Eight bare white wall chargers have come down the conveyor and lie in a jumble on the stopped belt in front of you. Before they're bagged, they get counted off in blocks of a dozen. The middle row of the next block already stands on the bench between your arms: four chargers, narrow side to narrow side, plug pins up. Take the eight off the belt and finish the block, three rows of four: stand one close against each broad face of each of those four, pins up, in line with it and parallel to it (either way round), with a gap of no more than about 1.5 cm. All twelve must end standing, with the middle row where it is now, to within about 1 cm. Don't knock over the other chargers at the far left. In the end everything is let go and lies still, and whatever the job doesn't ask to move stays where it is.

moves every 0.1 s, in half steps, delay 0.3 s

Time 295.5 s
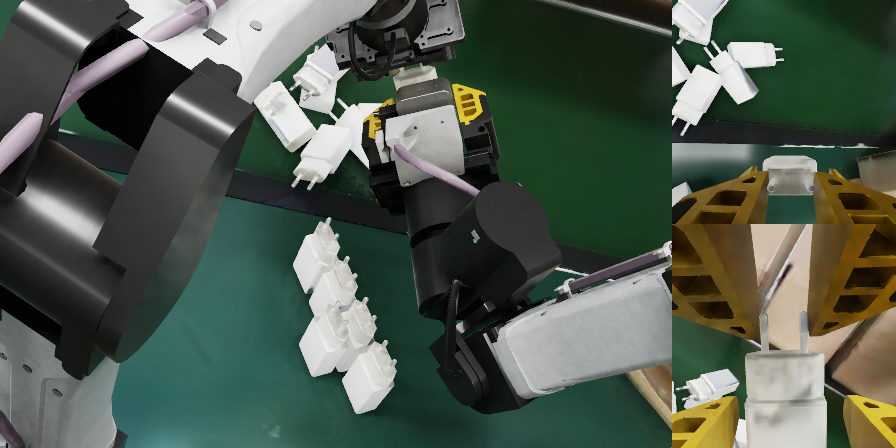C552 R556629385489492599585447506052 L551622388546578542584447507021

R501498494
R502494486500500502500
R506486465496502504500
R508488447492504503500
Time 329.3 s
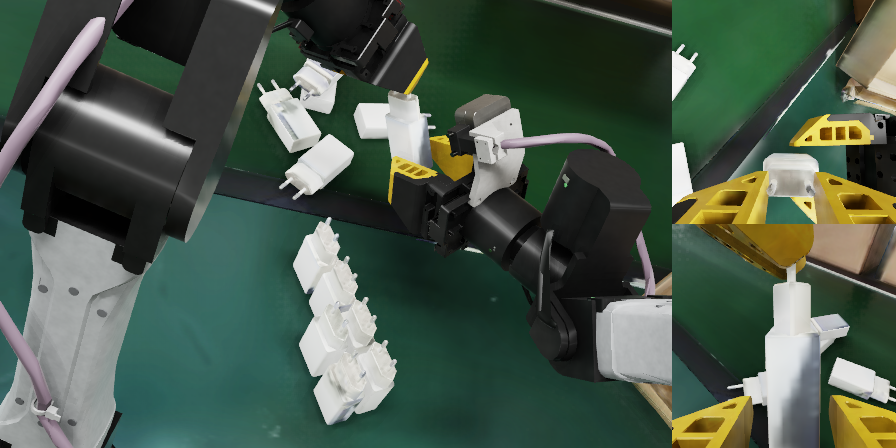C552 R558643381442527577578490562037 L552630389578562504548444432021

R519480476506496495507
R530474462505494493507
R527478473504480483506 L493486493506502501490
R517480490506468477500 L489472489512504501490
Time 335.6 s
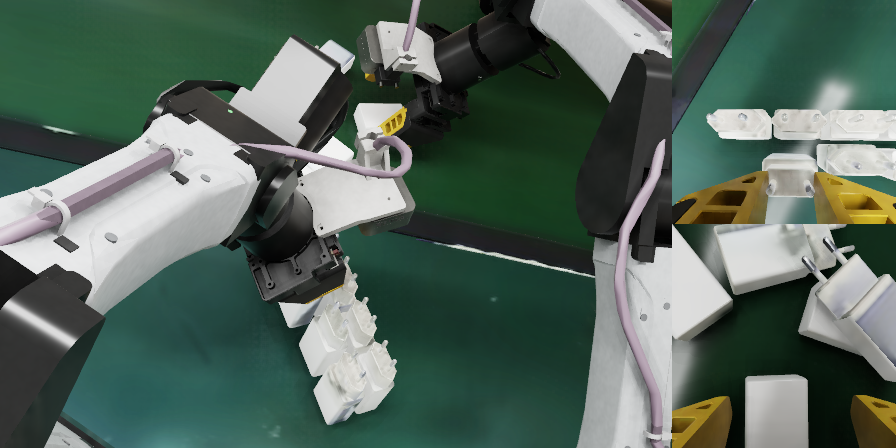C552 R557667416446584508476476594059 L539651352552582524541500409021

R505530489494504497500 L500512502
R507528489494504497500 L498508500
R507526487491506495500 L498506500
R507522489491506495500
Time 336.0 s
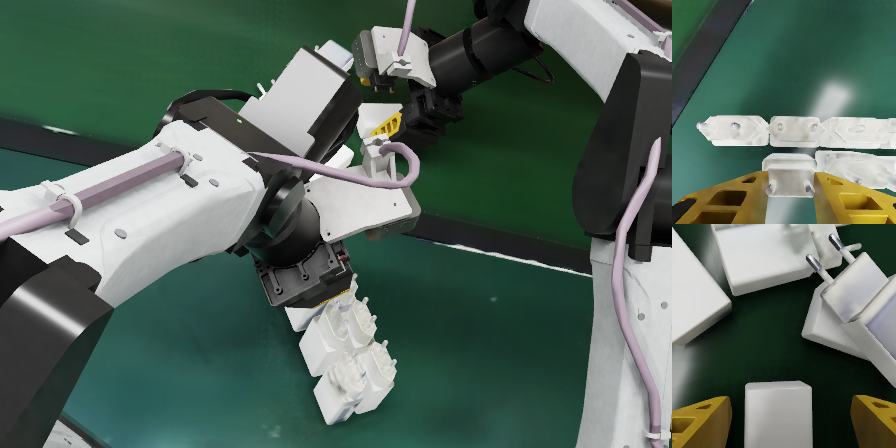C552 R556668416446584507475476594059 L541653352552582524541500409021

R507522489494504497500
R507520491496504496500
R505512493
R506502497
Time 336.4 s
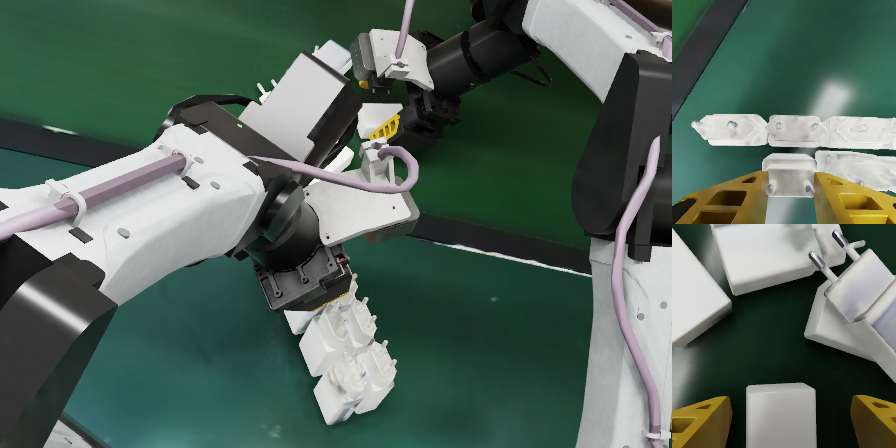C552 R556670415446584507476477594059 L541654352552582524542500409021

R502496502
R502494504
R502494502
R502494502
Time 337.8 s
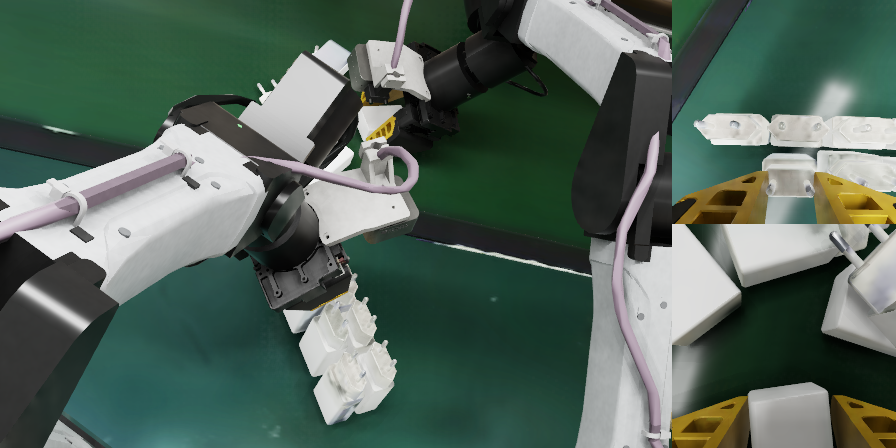C552 R557672414448585506477480595037 L541654353552582524542501409021

R500492502502498500465
R498492504
R500492504
R500492504
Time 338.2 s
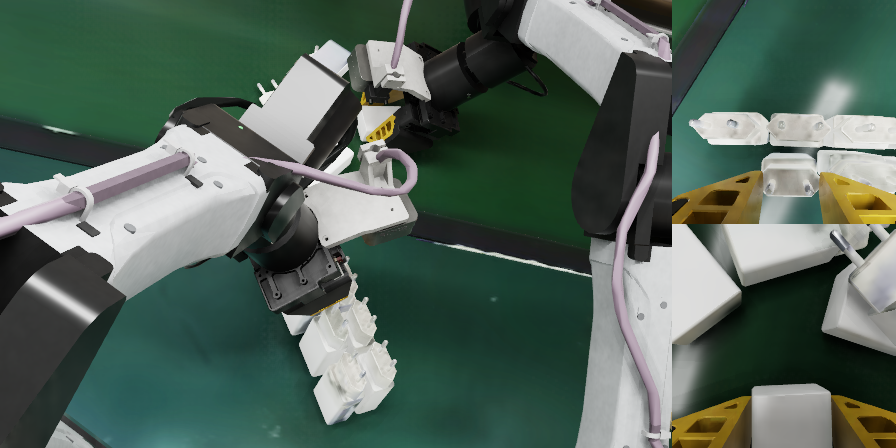C552 R557672414448585506477480595036 L541655352551583524542500409026

R505470509506500501490 L500482502502502498500
R508452515508500503490 L498464504506504495500
R513428513508502503490 L492436501509504495512
R519410512506504503490 L489404507515502492513
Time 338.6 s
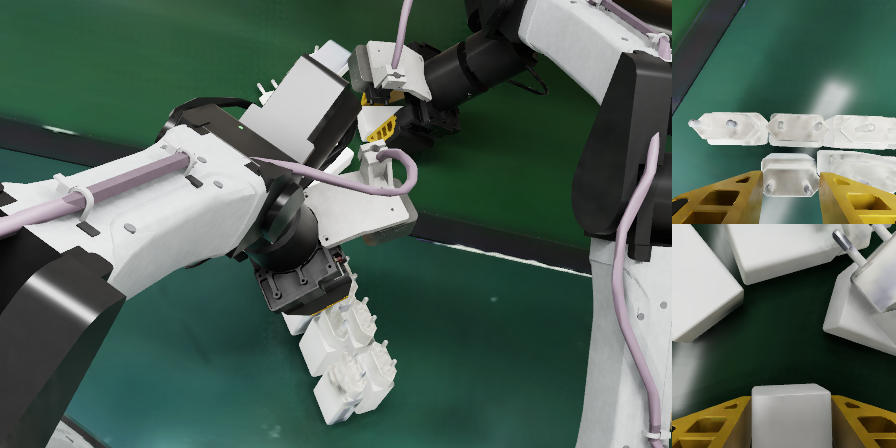C552 R557672414448585505476480595036 L541655352551583524542500409026

R523404506498514502490 L483380512525498489523
R521400506492524503490 L477374513529498489517
R508420499486532502490 L469382508529496491508
R497440494484536502490 L465388510529496491500
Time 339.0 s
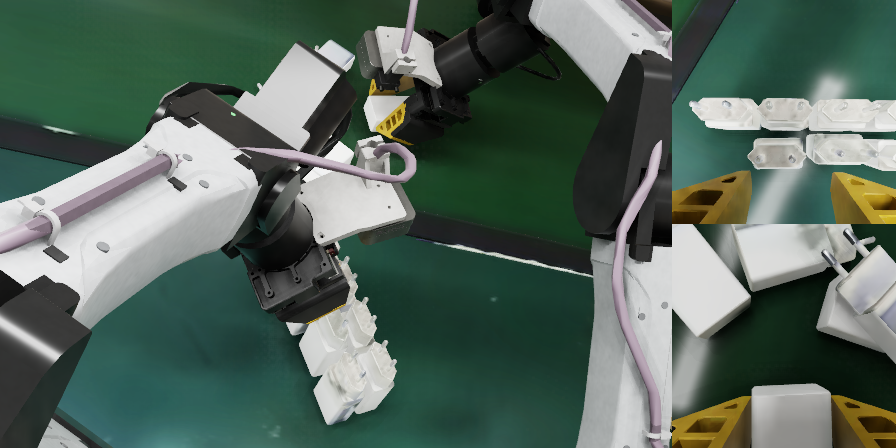C552 R559666414449586503476482595036 L538649350551583522541499409043

R493460489482534502490 L467400508527498493500
R488466481478534500490 L464402506525498493500
R483466478478536500490 L460402504524498495500
R479464478480532500490 L462406504524498495500
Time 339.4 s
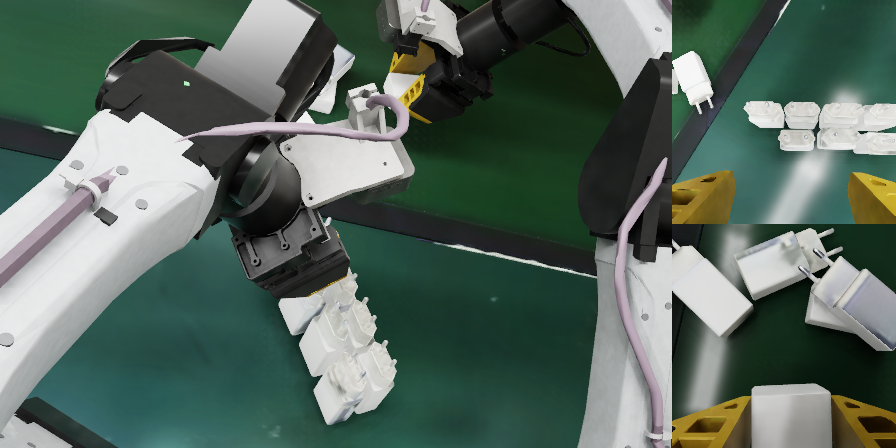C552 R560657413449586502488490599036 L533634350553578533544508410055

R475462473478534500490 L460402506526498495500
R476468466472538501490 L458402505526498495500
R481474474478532500490 L468418504522500496500
R479476470474536501490 L487436508526502495500
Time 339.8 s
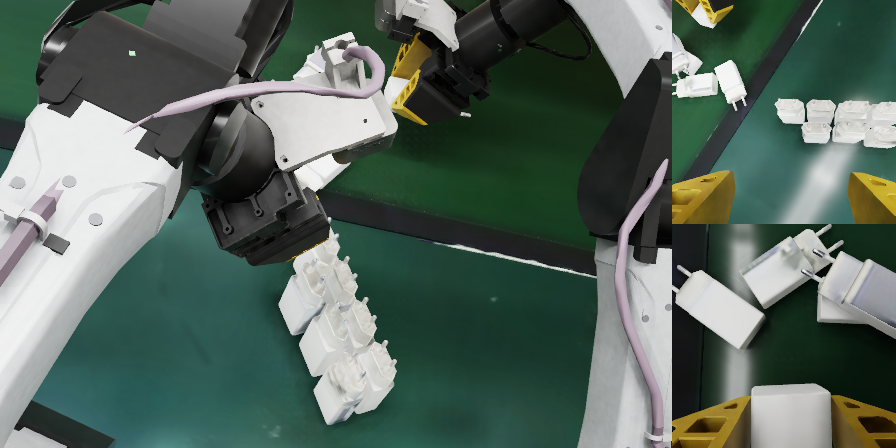C552 R559655410451587499503502600036 L526623350553574541547514413055

R476476464468538502490 L495452511528502495500
R473476457464544502490 L506470517527498493500
R469472459464546504490 L512494519521498494500
R469468459462546504490 L511514511508496497500
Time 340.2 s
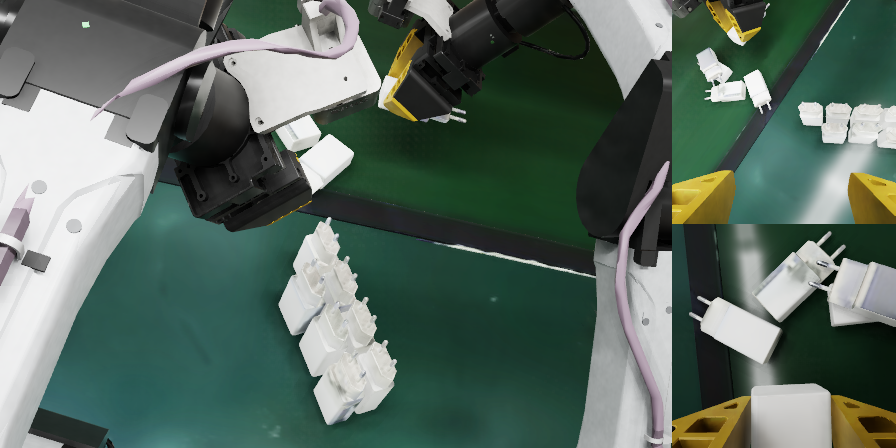C552 R557653407451587497518514597036 L521613352554569548549521416055

R467466459462548504490 L507516505
R467470459462548504490 L500506502498494500500
R467468459462548504490 L496500502
R467468455460548504490 L496500500
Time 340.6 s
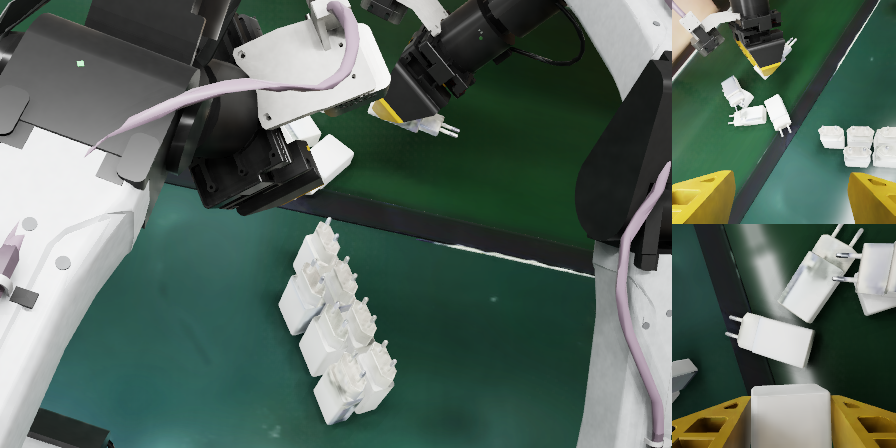C552 R554651401452587491538530588036 L524612355556561556549530418055

R467470455460548504490 L496500500
R467472455458548505490 L496500500
R469470455458548505490
R469470457460548504490
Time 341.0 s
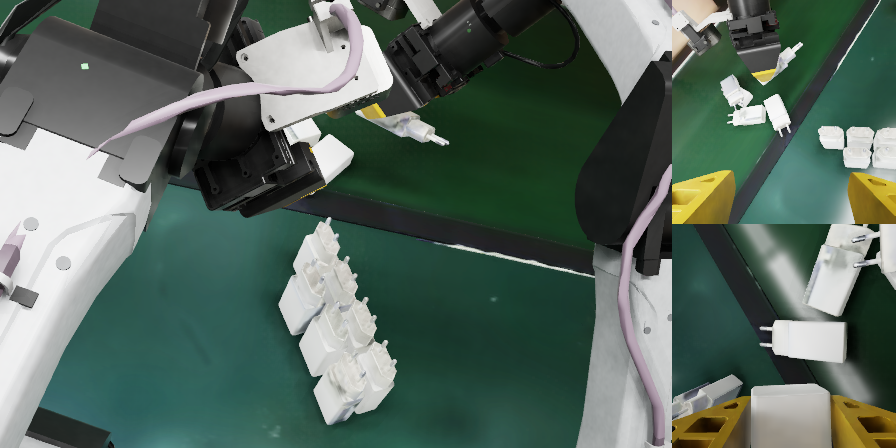C552 R550648397450586487556543571036 L524612355556561556550529418055

R467470457460548504490
R467470457460546504490
R467470459460546504490
R467474459460546504490
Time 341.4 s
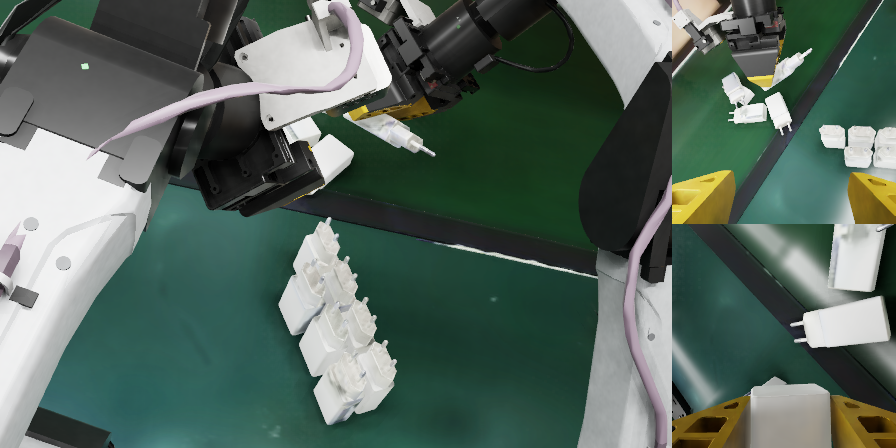C552 R547646392448584483569553549036 L523612355555562557551529419055

R467476459460548502490
R467476459460548502490
R468476461460548502490
R470478461458546503490
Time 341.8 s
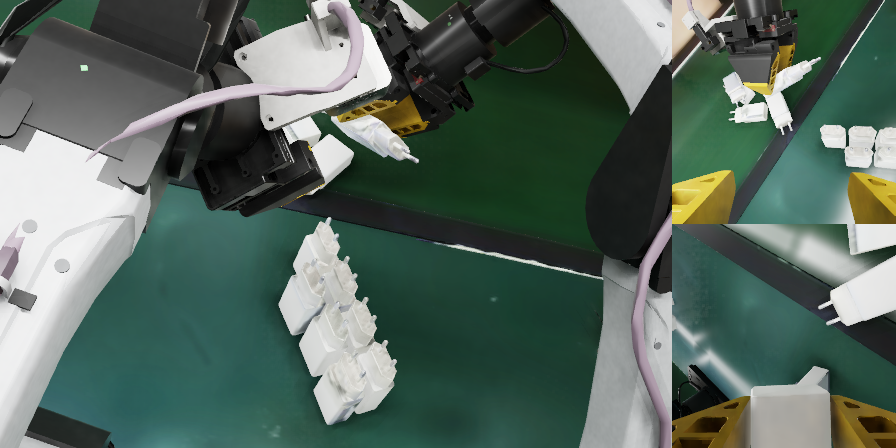C552 R544644386445581479578559522036 L523612355555561557551529419055

R470478461458546503490
R470480461458546503490
R470480461458548501490
R472478461458548501490
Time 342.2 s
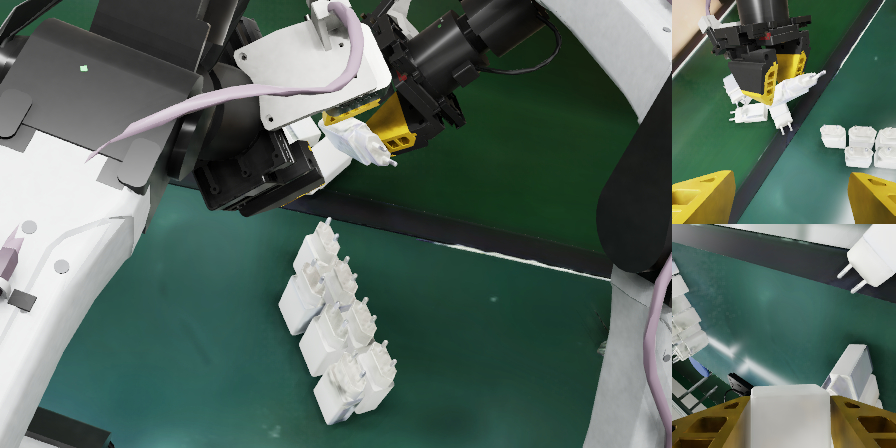C552 R541643381442578477581558494036 L523612355555561557551529419055

R472478461458548501490
R471476459458546501490
R471476459460546502490
R476480468468534504490
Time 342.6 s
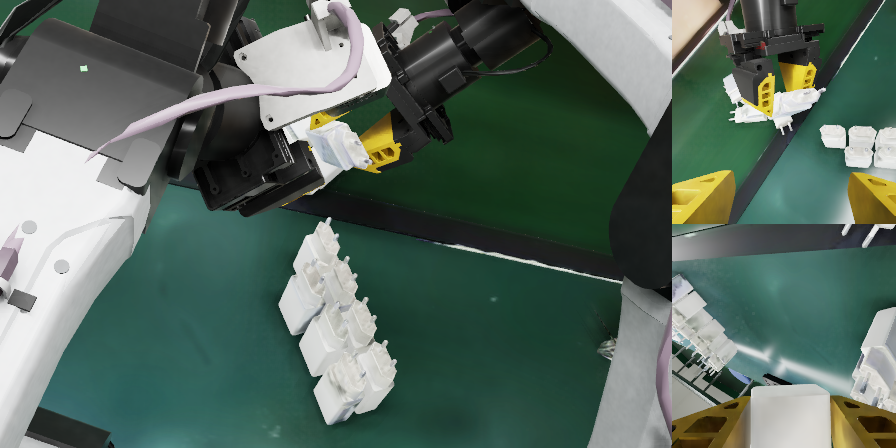C552 R537641377438575477578553466036 L523612355555561557551529419055

R481480470470532503490
R481484472472528503490
R481484470472526503490
R483484474478522502490
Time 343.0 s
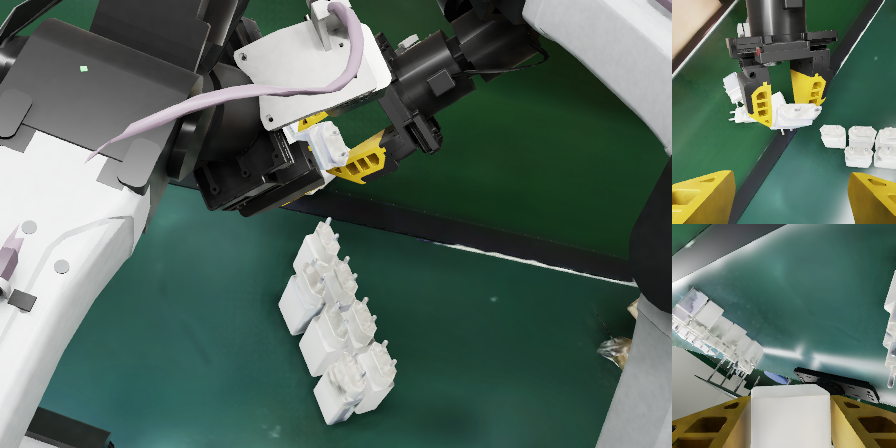C552 R534639373435573478570545444036 L523612355555561557551529419055

R483484476478524504490
R483486476476526503490
R485486473474526503490
R485488475476522503490
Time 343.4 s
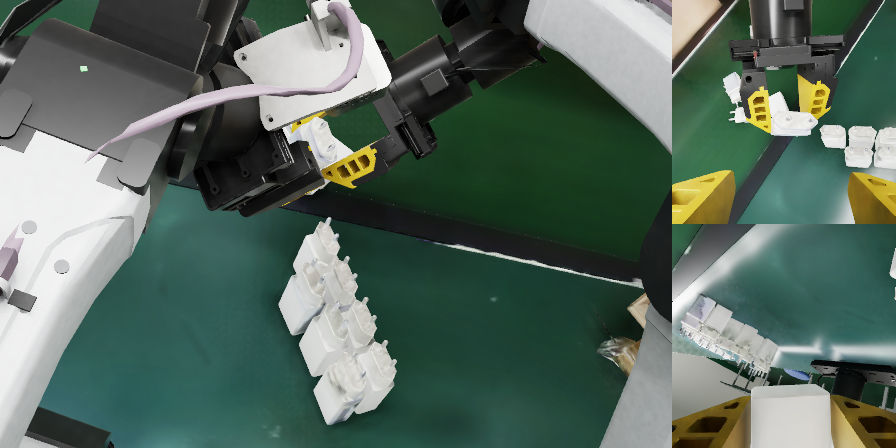C552 R533638370433571479563539432036 L523612355555561557551529419055

R488490479480518504490
R490492483486512504490
R492492485491506505490
R492492485492504505490
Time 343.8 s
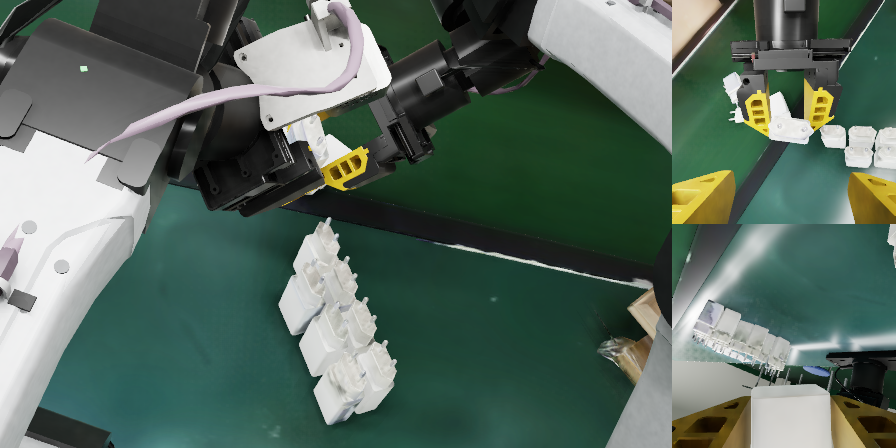C552 R531637369431570480555532423036 L523612355555561557551529419055

R492492487494502505490
R494494487494502505490
R495494489
R497496492
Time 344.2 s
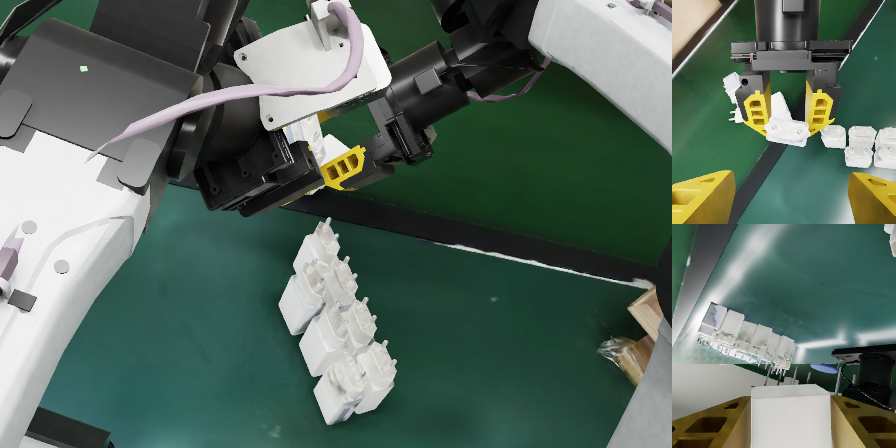C552 R531637368431569480552529420036 L523612355555561557551529419055

R498498496
hold
hold
hold
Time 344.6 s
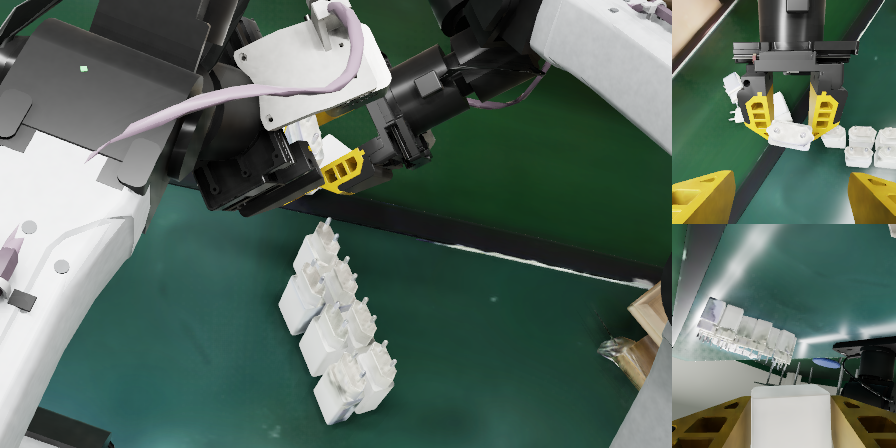C552 R530636367429568479551528419036 L523612355555561557551529419055

L509508509500508502500
L516516516500514504500
L516514516500514504500
L518518518501518506500
L518516518503520506500
L520512518504522504500
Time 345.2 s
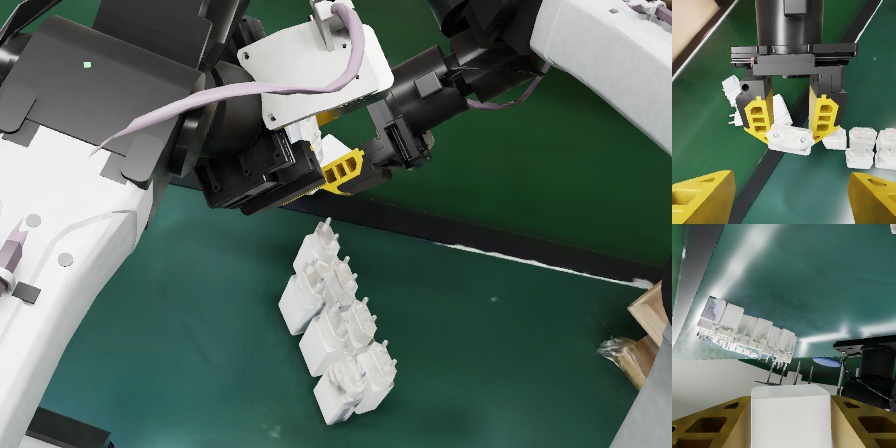C552 R530636367429568479551528418036 L524613356556562556549530418055

L518508514502520504500
L513504511502514502500
L511500511504510502500
L511498513506506499500
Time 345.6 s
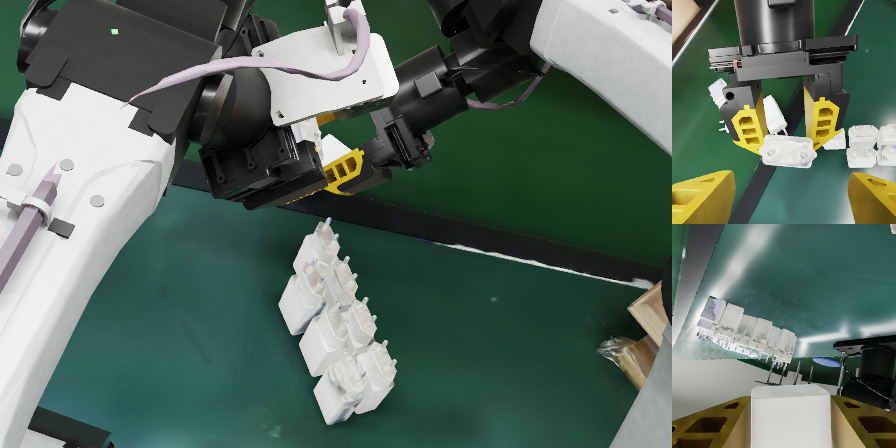C552 R530636367429568479551528418036 L527617359558564550541530414055

L514500515504504500500
L511504511
L507506509
L505506509
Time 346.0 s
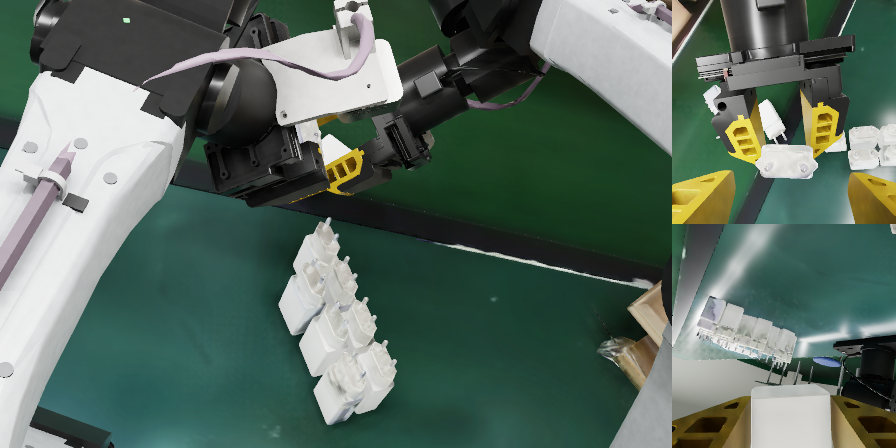C552 R530636367429568479551528418036 L528617360560564548536531412055

L503506508
L501506508
L499504508
L499502508
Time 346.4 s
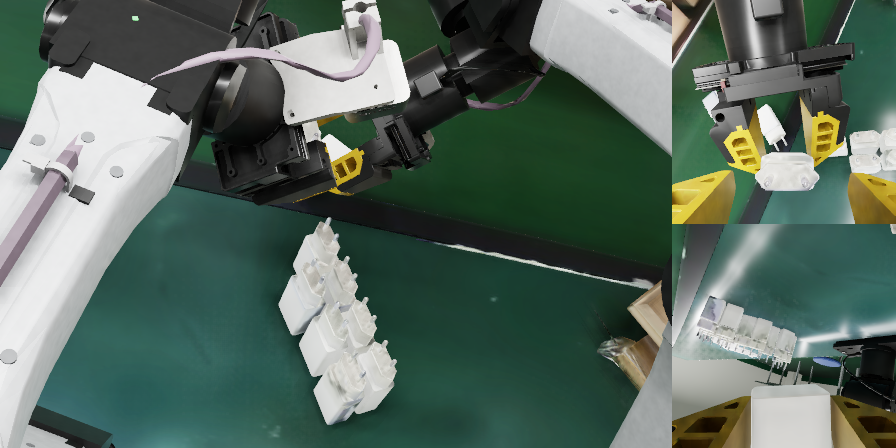C552 R530636367429568479551528418036 L529618360561564547535532412055

L499502508
L501502508
L499502506
hold
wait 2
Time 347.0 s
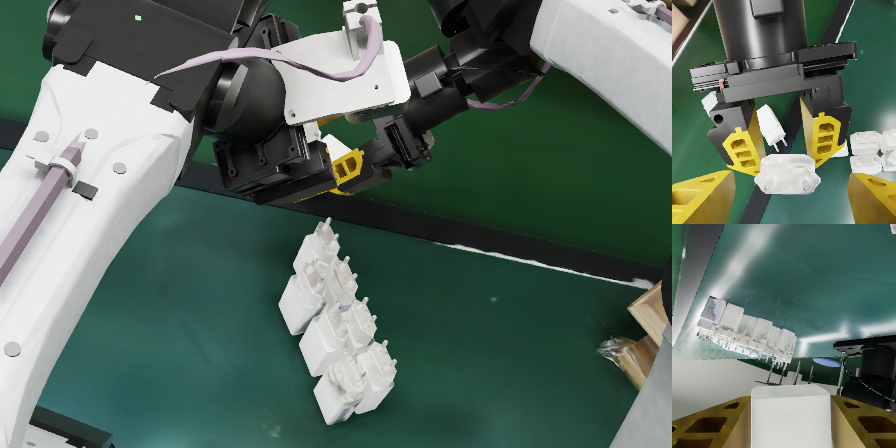C552 R530636367429568479551528419036 L530618361561564547535531412055

L498500502500500500460
L500500502500500500460
R500500500500500500517 L500500500500500500465
R500500500500500500517 L500498500500500500479
R500500500500500500515 L500498500502500500480
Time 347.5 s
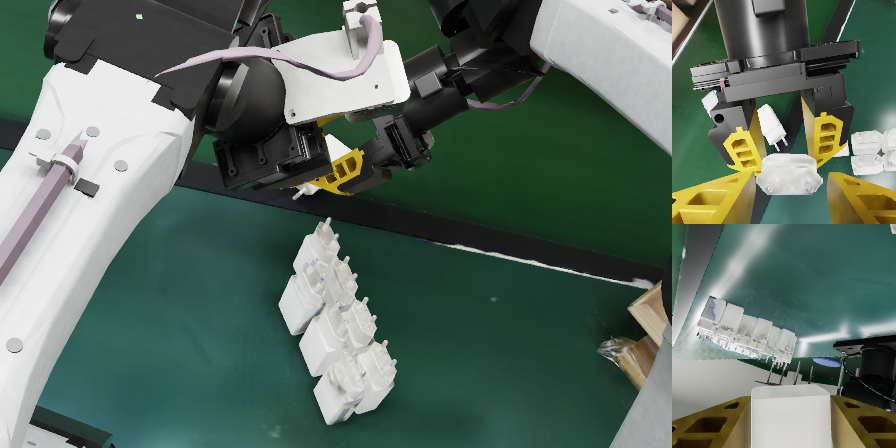C552 R530636367429568479551528419036 L530619361560564547535531412028

L500498500502500500480
hold
hold
R507494507502500500500 L496506498498500500490
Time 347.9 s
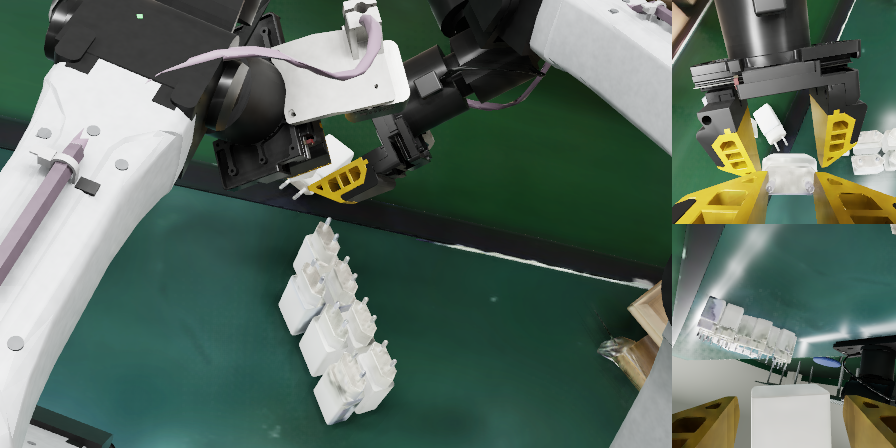C552 R530636367429568479551528419051 L530619361560565547535531412021

R513486513504500500500 L492512497494502501490
R528474517508500497494 L480538500486500502490
R539462524511498495494 L468562504476498503490
R540462532513500494500 L472560503478500502490
R538470534521500488493 L474562503480502502490
R536480530522498481493 L472564505480502502490
R535482528523498475500 L470570505478500502490
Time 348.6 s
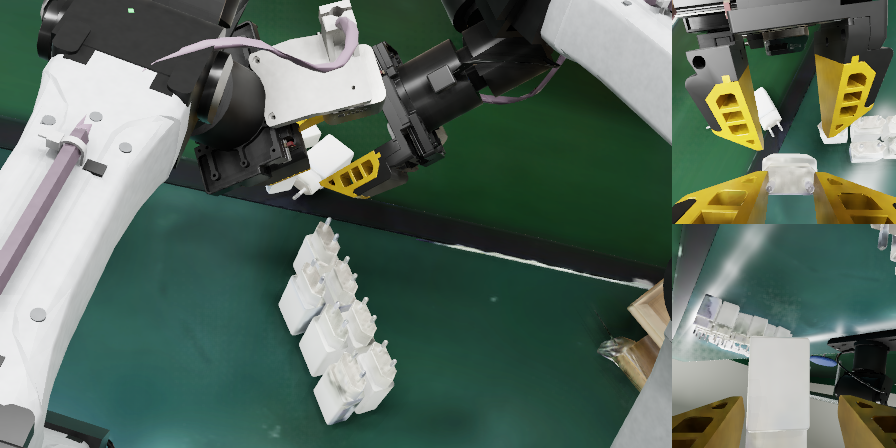C552 R533633366430569479552528419046 L526625362558569543538524411021

R540486536529498469494 L484570502472500503490
R543494542534498462494 L500564498470500503490
R547500545538498458500 L519552494472500503490
R552502549539498455500 L531542491476498503490
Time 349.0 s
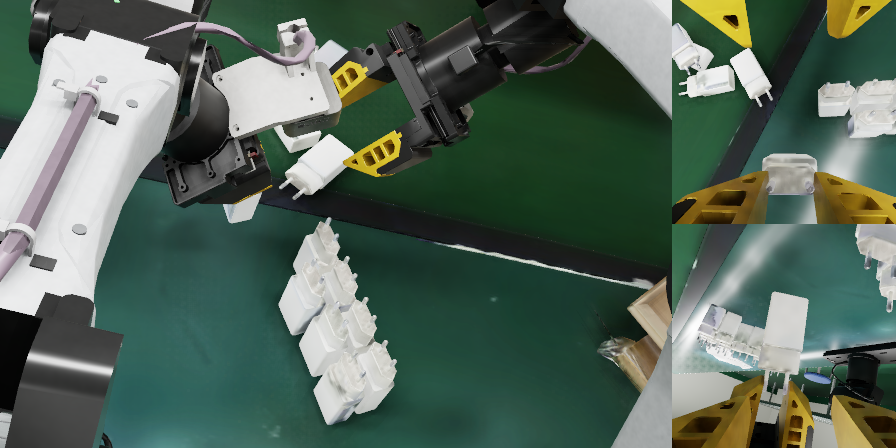C552 R537630369437576484556530422038 L521636364554576536540514409021

R553502546539496453500 L529524491484498502490
R556502550539496451500 L520516496490496501490
R556502552539496451500 L508510497494496501490
R558504552539498449500 L506508497
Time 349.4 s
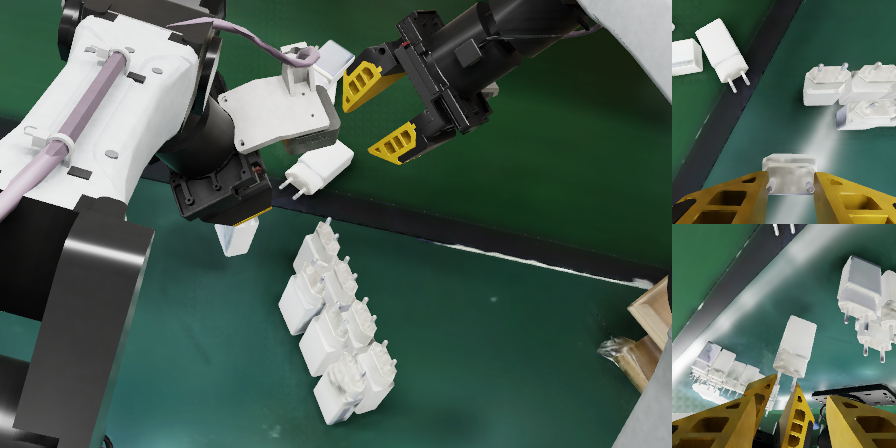C552 R543632374452588495562530428034 L523645363553581525539503408021

R558502552539498449500 L504506498
R562502547537498450500 L504506498
R563506543535500450500 L504504498
R565510539532500448500 L504504498
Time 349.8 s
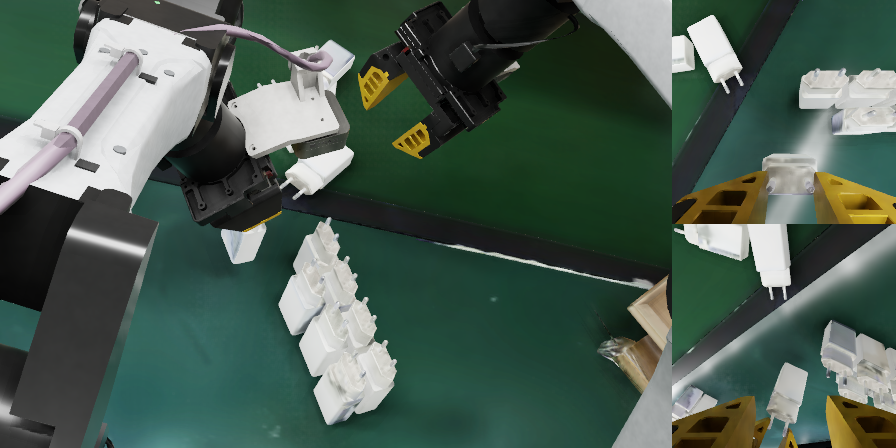C552 R550634380472596509570527434034 L524646363552582524541501409021

R563510539530500448500 L504504498
R565508539530502448500
R565506541532502448500
R564504537532502448500
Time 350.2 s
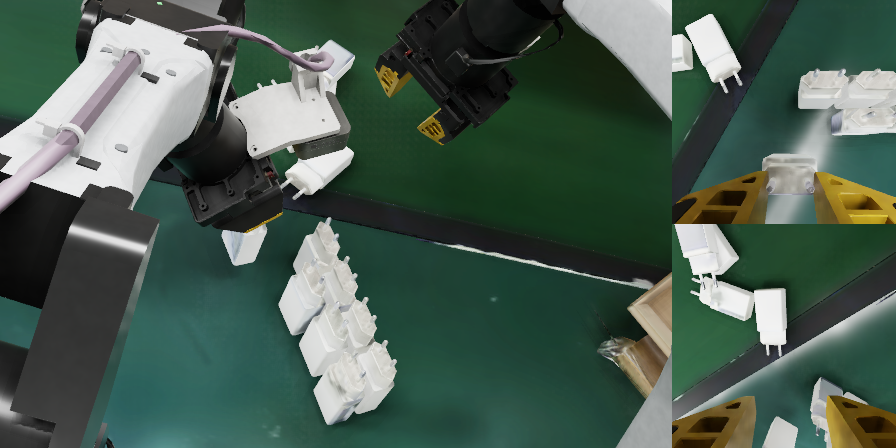C552 R556635386491596526577523440034 L525646363552582524541500409021

R553500526522502459500
R551498521520502462500
R547496523520502464500
R544496519518502466500
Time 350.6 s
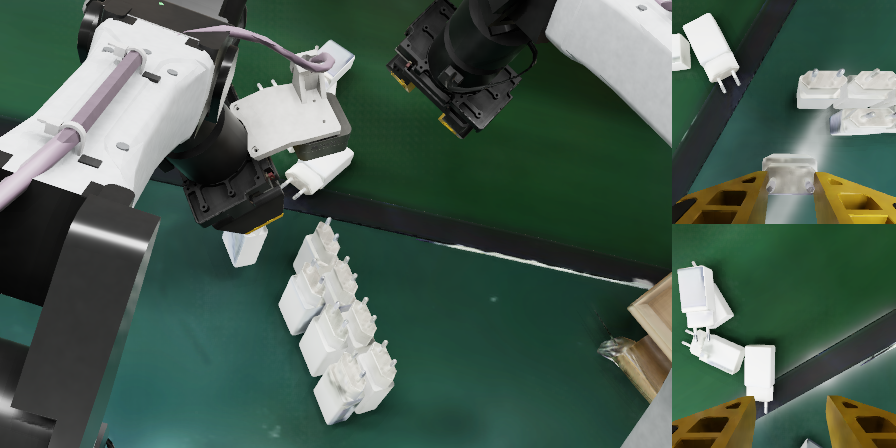C552 R562637392510591541581517444034 L525646363552582523541500409021

R540496516515502468500
R536494514515502470500
R534492514515502470500
R534492512517502470500
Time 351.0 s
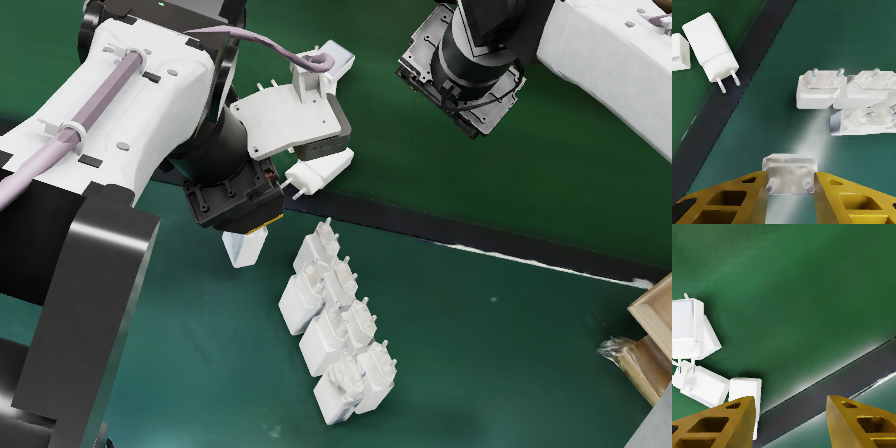C552 R566638395521584550583511446034 L525646363552582523541500409021

R532494513515502470500
R529494507511502473500
R527492505509504477500
R523492504508504481500
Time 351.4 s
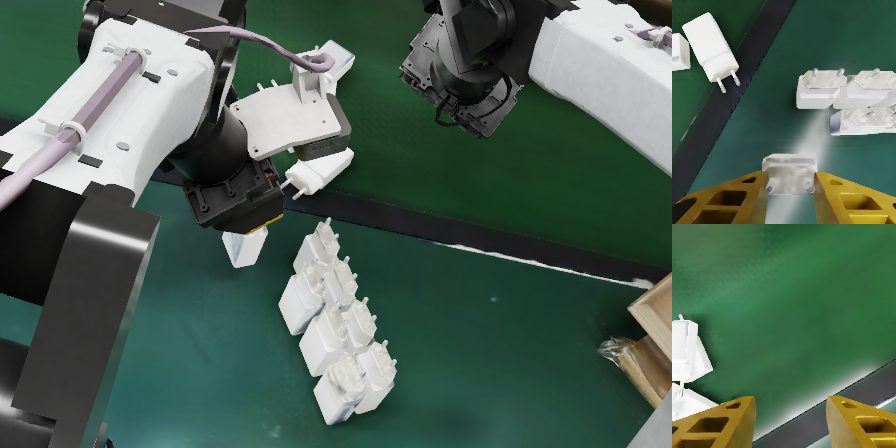C552 R569638398528578556585507448034 L525646363552582523541500409021

R519490504506504485500
R516490502505504489500
R514490502503504492500
R512492501503504492500
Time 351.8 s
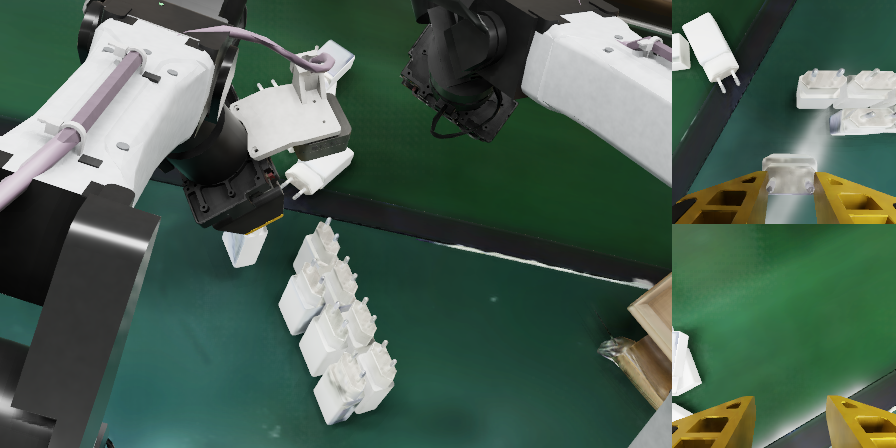C552 R570638398533574559585503448034 L525646363552582523541500409021

R512492503503504492500
R510494501503504494500
R508496501
R504498502
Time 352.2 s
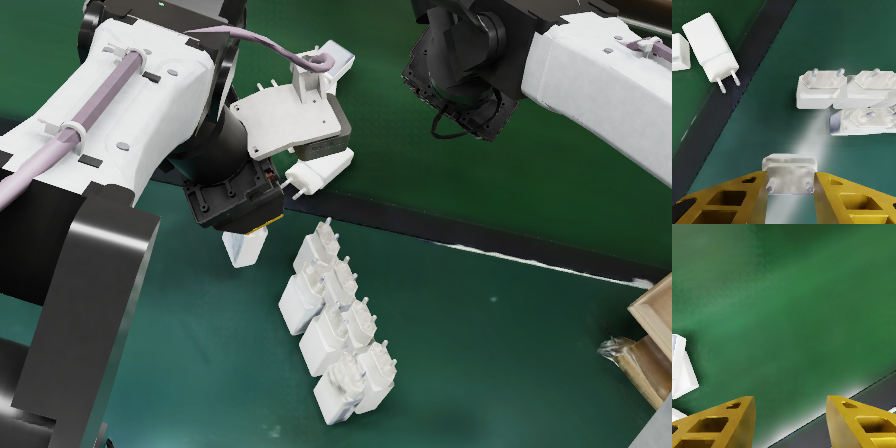C552 R571638398535572560585502448034 L525646363552582523541500409021

hold
hold
hold
hold
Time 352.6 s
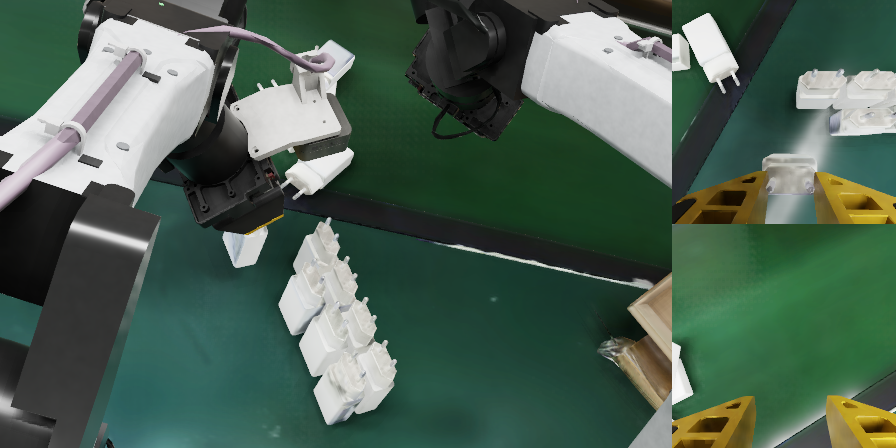C552 R572637399538571560585500447034 L525646363552582523541500409021

L512504499
L524508497
L532518494500498498490
L530524495
L520522496496494502490
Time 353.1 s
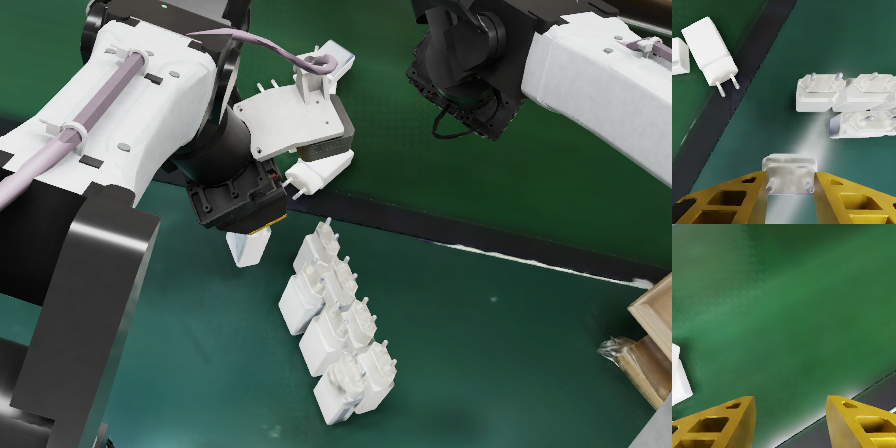C552 R572637399538571560585500447034 L526646363553582523540500408021

L514518498496492502490
L510516503498492504490
L510516501498494504490
L506514501498494504490
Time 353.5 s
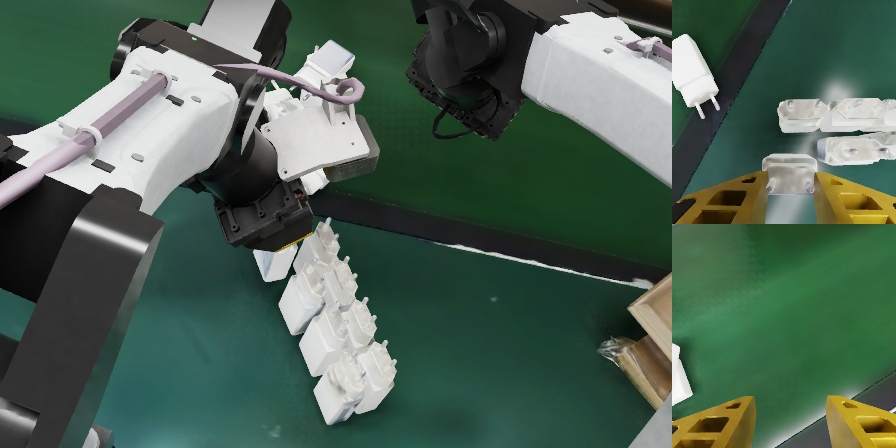C552 R572637399538571560585500447034 L533649362555580523539500408021

L504512502498494504490
L504512502500494504490
L502510504500496504490
L498512502498496504490
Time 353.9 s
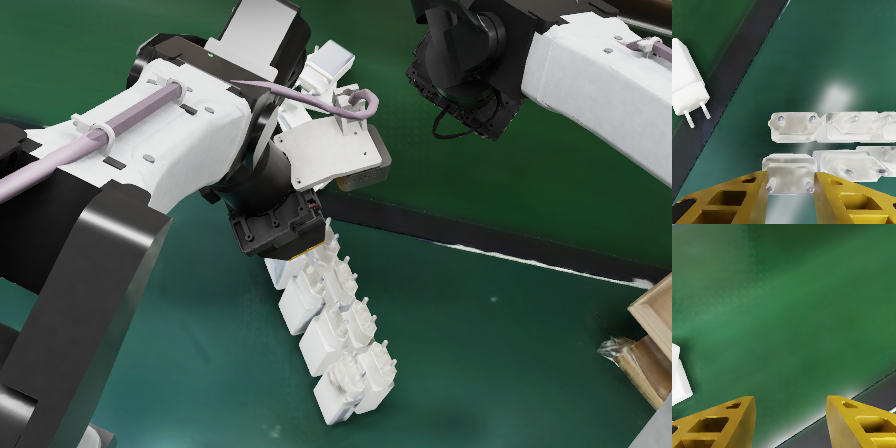C552 R572637399538571560585500447034 L535651362555581523539499408021

L496512504500496504490
L496510504500496504490
L494506503500496504490
L494504505
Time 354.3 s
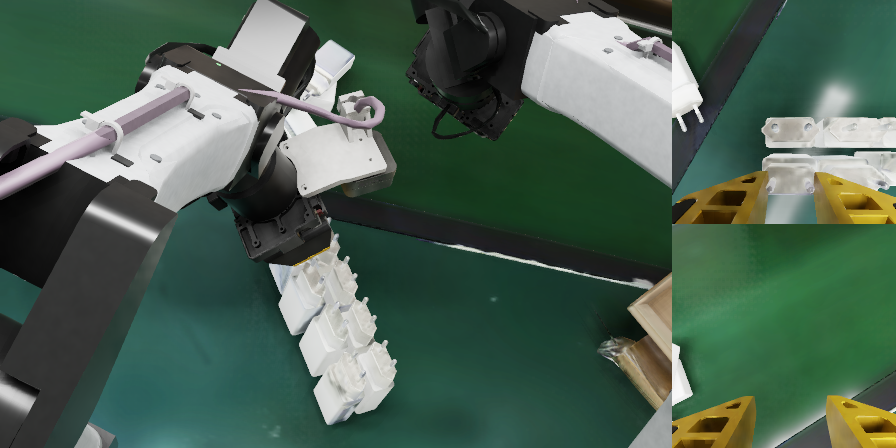C552 R572637399538571560585500447034 L537653361555581522540499408021

L492502505
L492502505
L494502505
L494502505
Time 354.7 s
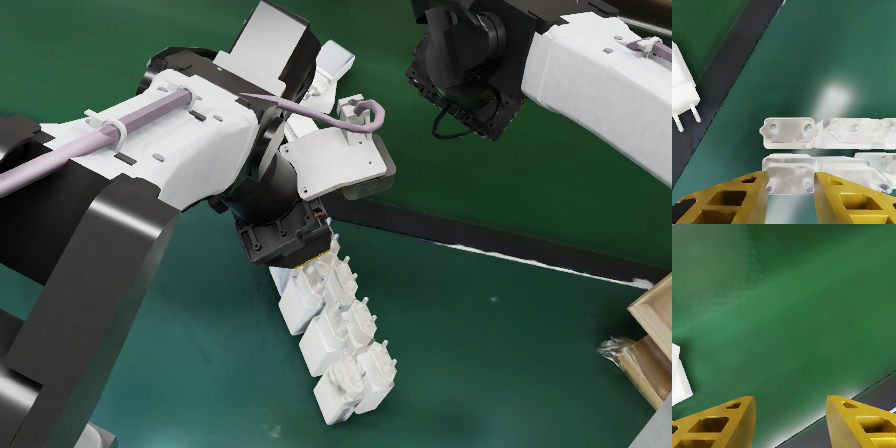C552 R572637399538571560585500447034 L537653361555581522540498408021

L496502502
hold
hold
hold
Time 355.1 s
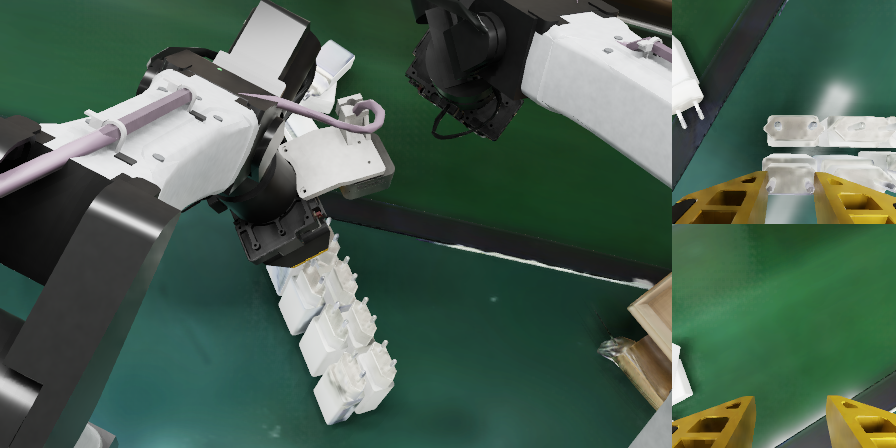C552 R572637399538571560585500447034 L536654362553581523541499409021

hold
L500502500
L500508500
L500506500500500500514
L500504498500500500506
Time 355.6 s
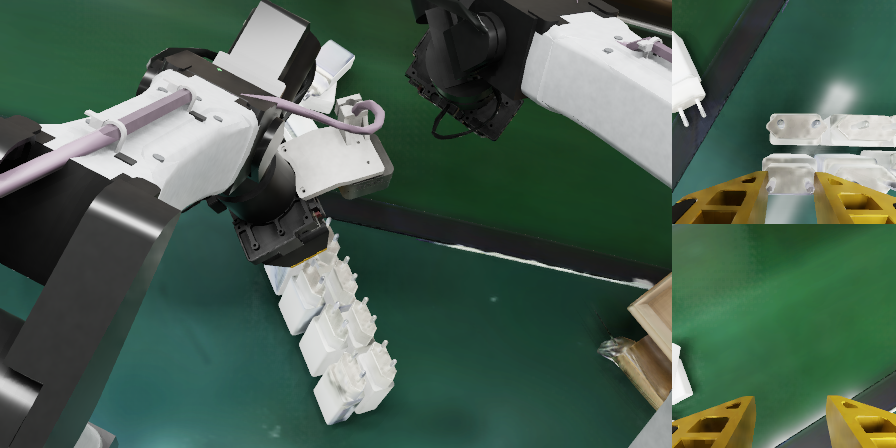C552 R572637399538571560585500447034 L536654362553582524541500409021

hold
hold
hold
hold
